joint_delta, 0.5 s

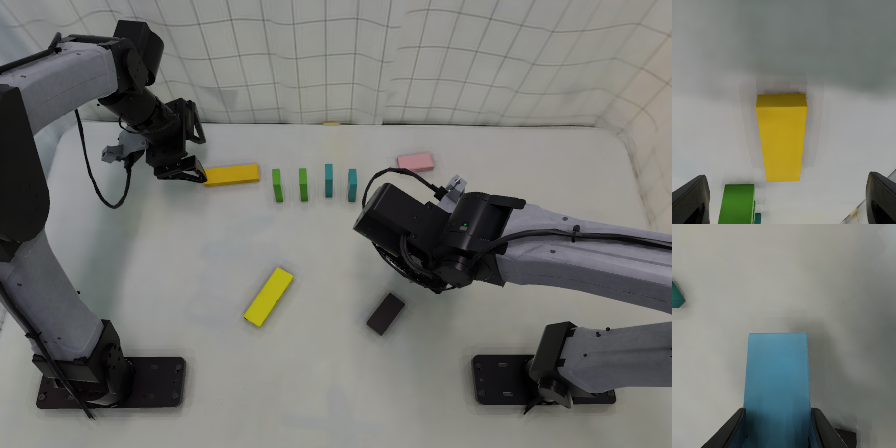R joints 61 75 47 -47 20 95, 175 -116 97, 42 4 -91, -54 -79 -28, 31. L joints -6 108 75 -52 19 -104, 352 219 68, 4 -34 -94, 99 12 0, 76. Camera -91 4 738, 43 -2 -90, -1 -100 2

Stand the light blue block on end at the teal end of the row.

R301547579513266482469 L500500500500500500501
